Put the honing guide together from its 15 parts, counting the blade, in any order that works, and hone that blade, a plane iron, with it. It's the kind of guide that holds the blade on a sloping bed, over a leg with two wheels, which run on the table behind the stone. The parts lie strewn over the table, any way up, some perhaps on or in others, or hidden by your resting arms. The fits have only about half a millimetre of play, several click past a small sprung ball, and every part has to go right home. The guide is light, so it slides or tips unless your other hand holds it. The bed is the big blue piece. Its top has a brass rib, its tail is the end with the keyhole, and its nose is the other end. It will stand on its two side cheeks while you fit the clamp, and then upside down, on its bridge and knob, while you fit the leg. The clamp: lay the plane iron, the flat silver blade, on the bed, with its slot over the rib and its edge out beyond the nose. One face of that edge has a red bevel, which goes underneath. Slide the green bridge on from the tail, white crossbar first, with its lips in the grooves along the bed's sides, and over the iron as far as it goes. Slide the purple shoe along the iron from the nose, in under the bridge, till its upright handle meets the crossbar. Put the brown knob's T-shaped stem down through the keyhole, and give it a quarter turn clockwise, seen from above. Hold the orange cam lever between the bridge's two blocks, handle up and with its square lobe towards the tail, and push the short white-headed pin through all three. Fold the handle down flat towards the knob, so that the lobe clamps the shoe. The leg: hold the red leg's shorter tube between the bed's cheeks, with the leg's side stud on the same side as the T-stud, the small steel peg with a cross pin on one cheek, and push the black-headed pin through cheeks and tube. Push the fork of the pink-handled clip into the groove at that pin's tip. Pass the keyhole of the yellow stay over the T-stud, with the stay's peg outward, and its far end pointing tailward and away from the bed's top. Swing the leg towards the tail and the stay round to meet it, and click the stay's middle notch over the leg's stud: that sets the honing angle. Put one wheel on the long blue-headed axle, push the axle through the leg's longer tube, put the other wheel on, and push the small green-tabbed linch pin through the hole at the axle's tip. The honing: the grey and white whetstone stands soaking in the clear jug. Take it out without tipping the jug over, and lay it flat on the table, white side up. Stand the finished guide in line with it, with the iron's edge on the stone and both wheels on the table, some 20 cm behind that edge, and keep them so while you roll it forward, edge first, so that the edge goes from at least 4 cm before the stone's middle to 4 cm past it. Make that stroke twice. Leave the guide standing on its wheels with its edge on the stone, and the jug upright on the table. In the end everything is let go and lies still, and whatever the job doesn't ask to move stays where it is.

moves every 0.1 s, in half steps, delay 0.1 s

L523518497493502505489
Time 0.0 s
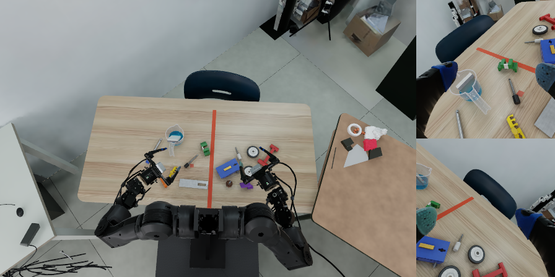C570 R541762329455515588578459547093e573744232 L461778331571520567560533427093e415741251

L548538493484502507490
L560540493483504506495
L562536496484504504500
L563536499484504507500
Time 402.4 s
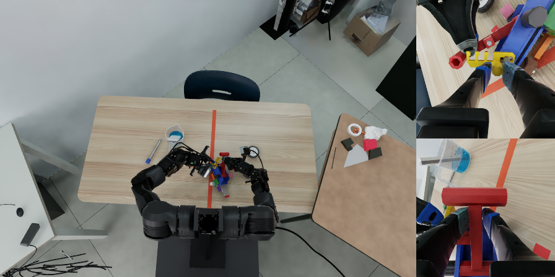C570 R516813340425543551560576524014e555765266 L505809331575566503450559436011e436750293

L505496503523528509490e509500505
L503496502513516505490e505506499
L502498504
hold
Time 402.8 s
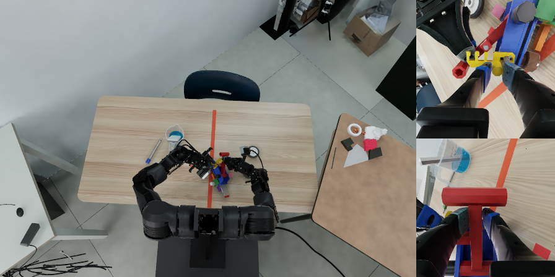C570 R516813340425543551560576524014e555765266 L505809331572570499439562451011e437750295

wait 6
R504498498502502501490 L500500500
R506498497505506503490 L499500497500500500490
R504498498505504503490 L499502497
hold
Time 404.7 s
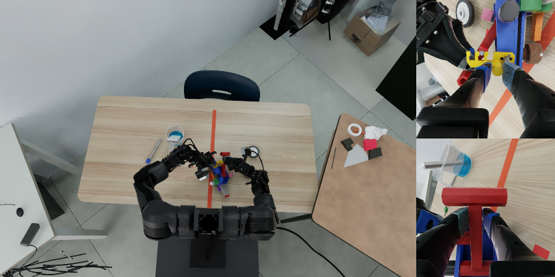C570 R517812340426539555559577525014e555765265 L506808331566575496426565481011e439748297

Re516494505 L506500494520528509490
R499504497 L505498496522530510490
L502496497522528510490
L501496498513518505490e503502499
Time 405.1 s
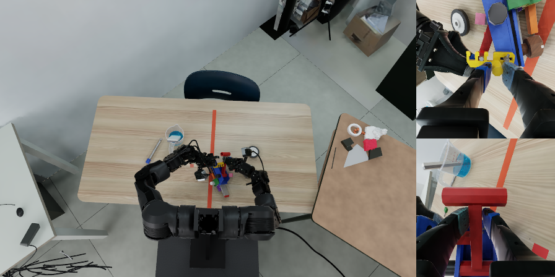C570 R517812340426539555559577524014e556764265 L507808330561579496421561504012e439748297

L501496498506508501490e502506497
hold
L502500497
L502498497
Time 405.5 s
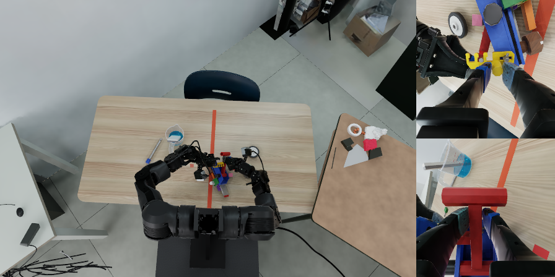C570 R517812340426539555559577525014e557764265 L507808330559581497420559511012e440748297

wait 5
R502498501 L497504501499500502490
R502496504 L492508502500500504490
R502496504 L494506503500500504516
R502496504 L496504502501500503516
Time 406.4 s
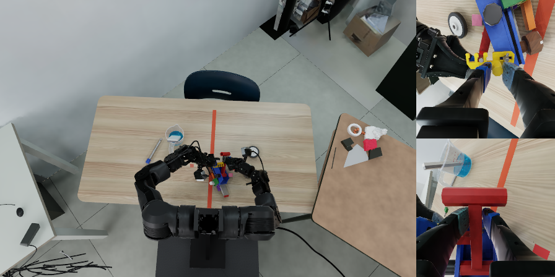C570 R517812340426540555559577524014e557764266 L507808330559581497420559511013e439748297

R502496504 L496504502499498502512
R502496504 L496504502
R502496504 L496504502
R502496504 L496504502
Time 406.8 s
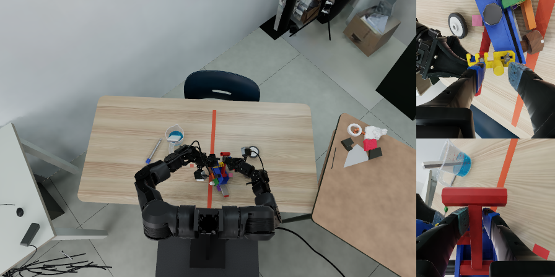C570 R517812340426540554559577524014e557764266 L507808330559581497420559512026e440748297

R502496504 L497504501
R503498502
hold
L488482500
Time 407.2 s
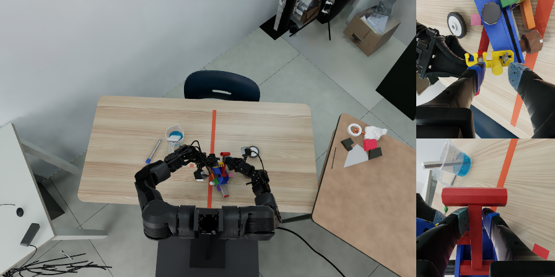C570 R517812340426540554559577524014e557764266 L506808330559581497420559512026e439748297

L478464501499498497500
L471456506
L466464511
L472470509
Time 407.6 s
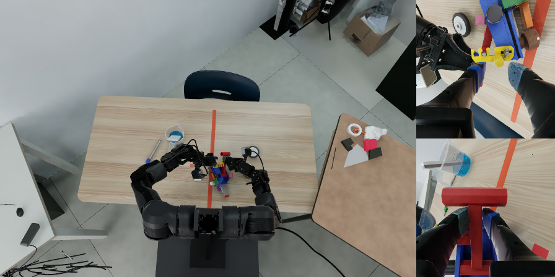C570 R517812340426540554559577524014e557764266 L504803330560580496420560511026e436746297

L483480506
L485484505
L486484504
L485484505
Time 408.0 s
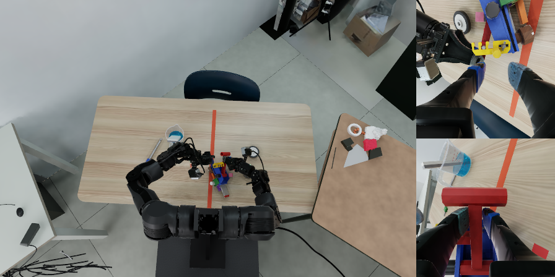C570 R517812340426540554559577524014e557764266 L501799330559580496420559511026e433744296

L485484505
Re511496502 L486484504
Re511496502 L486484504
L486486504
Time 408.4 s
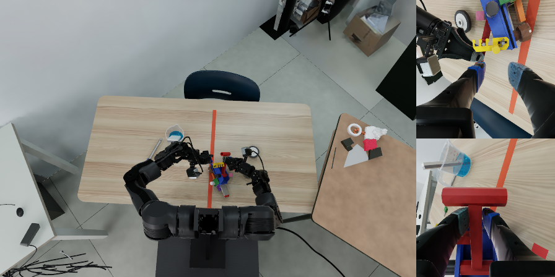C570 R517812340426540555559577524014e558764266 L499797330559580496420559511026e431743296

L491490504
L494496503
L495496504
L496496502
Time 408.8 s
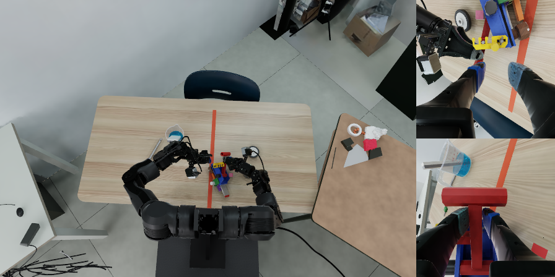C570 R517812340426540554560577524014e558764266 L498796330559580497420559511026e430742296

L496496502
L495498504
L496498502
hold
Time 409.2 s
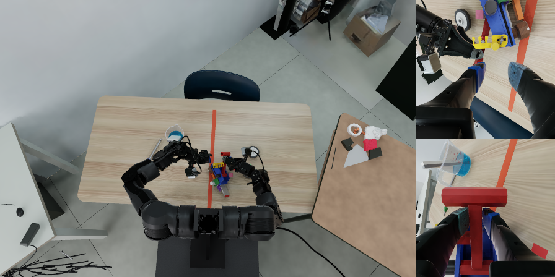C570 R517812340426540554560576525014e558764266 L498795331559580497420559511026e430742296

hold
hold
hold
R500498500 L486506501496486495514
R499498502 L469512501490470494514
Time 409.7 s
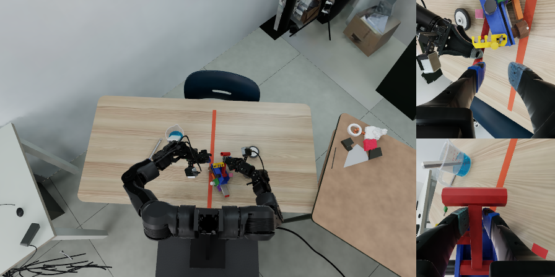C570 R517812340426540554560576524014e558764266 L497795331560580498421560510029e429742295

L454522496484462495507
L451524493481464496500
L452524495481464496500
L454524496482464494500
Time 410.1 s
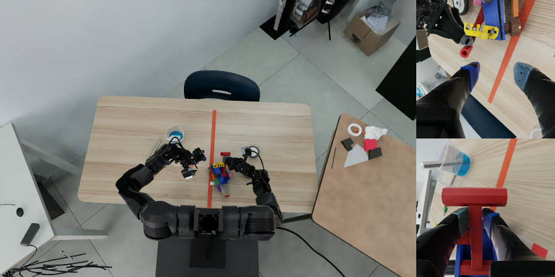C570 R517812340426540554560576524014e558764266 L490797332564577505424564485040e425743290

R494494499504502493490 L453524494482462494500
R489488496508502486490 L451526493481462496500
R482486492510500483490 L451526493481464496500
R483488490510500483490 L456524493481464496500
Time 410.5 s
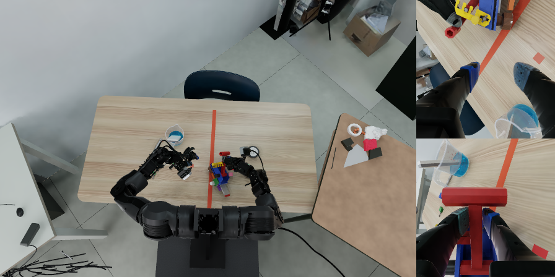C570 R516811340430544556565571526014e559764264 L482799333566574513435565460040e421744283

R480486491510498483490 L453524494483464497500
R481488489508498482490 L453526494483464497500
R480488491508500482490 L450528494481462496500
R480488491510500483490 L451526493482462494500
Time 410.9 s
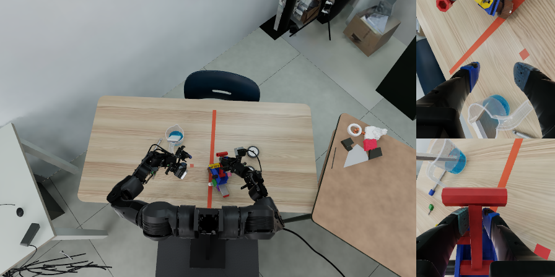C570 R513809338436550559574560530014e559764260 L475801333565573522451562439040e419743278

R480490491509500484490 L451526493481462496500e487488483
R478492490507500483490 L451526493481464496500e487486486
R478494490508500482490 L449524496483466497500
R476492489510498483490 L449520501484464495500
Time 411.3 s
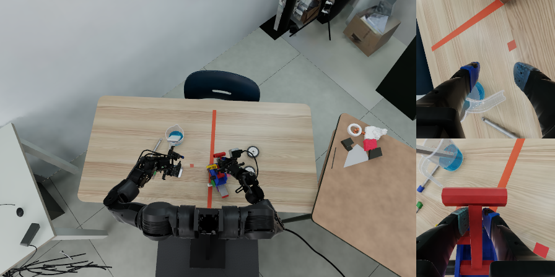C570 R510807337444555562582547533014e559764258 L466805333562573529472555422040e417742275

R478494490508498482490 L452524495481462496500
R477496491508500482490 L453524494481462496500
R475496490507500483490 L454524492481464496500
R476496489507500483490 L452526491481464496500
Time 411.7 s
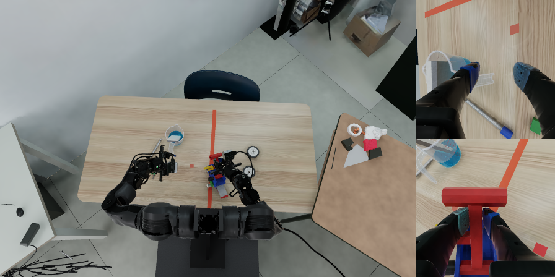C570 R506806336451558565587533536014e557764257 L458807335556574538496548412040e416742272

R476498489508500482490 L451524493481464496500e494490494
R476498489508500482490 L452524491481464496500e492488498
R476500489507500483490 L449522496483466497500
R476500489507498483490 L450516503486464496500
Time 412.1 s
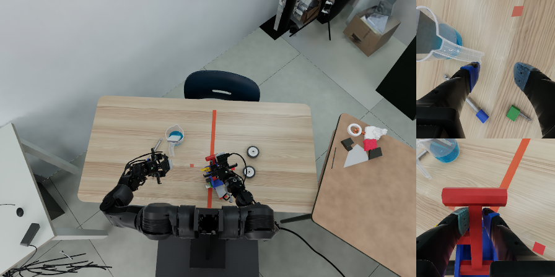C570 R503806334459561568591519537014e555765256 L449811334550576541521536409040e415741270

R475500490508498482490 L452520500486464496500
R475502490508500482490 L453524494484464495500
R476502489507500483490 L454524492482464494500
R477502491507500483490 L458522492482464494500
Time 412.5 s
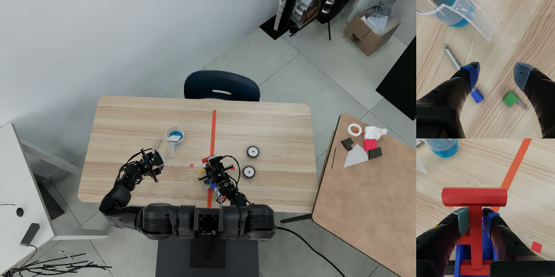C570 R499806332467561572592505538014e552766256 L439813336541578547545527415040e415741269

R484502495503500490490 L460522493482464494500
R488500497 L462524494481466493500e502500508
R494500499 L460524493481466493500e500498512
R495500497 L458518501484466495500
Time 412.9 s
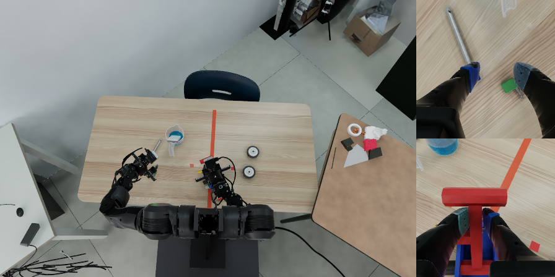C570 R497806332472562573593498538014e550767257 L431817335533582546567514427040e415742269

R495500497 L475508504492478498500
R495502497 L481510501493482496500
R495500497 L479514500491478495500
L475516499490478497500
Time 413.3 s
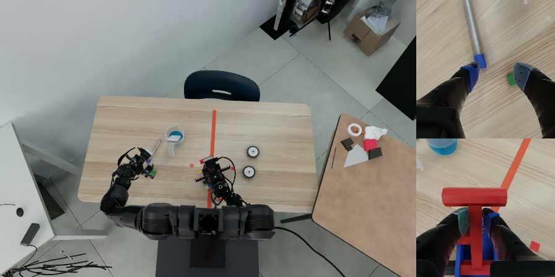C570 R497806332472562574593498537014e550767257 L424818336527585546579508439040e415742270

L491510499494488499500
L494508499495490497500
L491508499493488496500
L487508499494488499500
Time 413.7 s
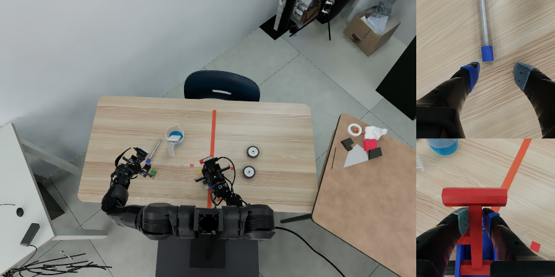C570 R497806332472562574593498538014e549767257 L421820336524586545585504447040e416743271

L490508501495488497500e500496512
L491510499495488497500e502496513
L487506499494490499500
L492502502497494501500
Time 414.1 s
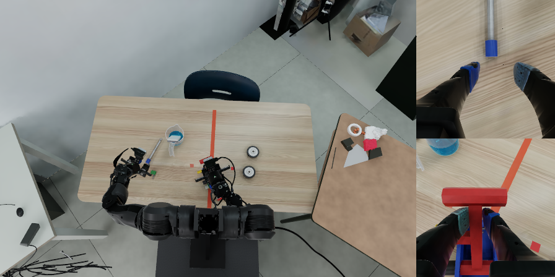C570 R497806332472562574593498538014e549767257 L419821335523587543589500454040e416743273

L498504499
L501504498
L499504497
L502504497
L502504497
L502504497
L501504498
hold
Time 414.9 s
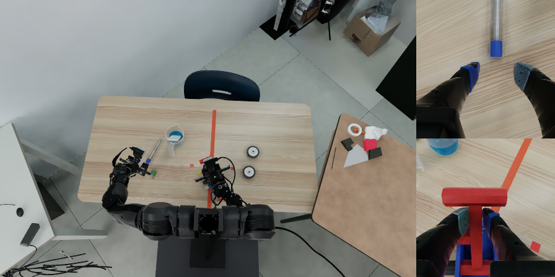C570 R497806332472562574593498538014e549767257 L418821336521587543590500456040e416743273

hold
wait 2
R500502500500500500514
R500500500500500500511
R500500500500500500508
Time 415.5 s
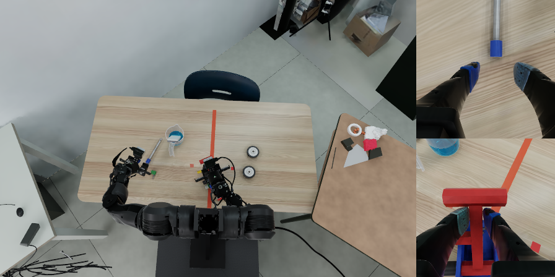C570 R497806332471561574593498538020e549767256 L418821336521588543590500456040e416743273

R503502502
R504502500
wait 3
R507488481
R512476463
R520470454
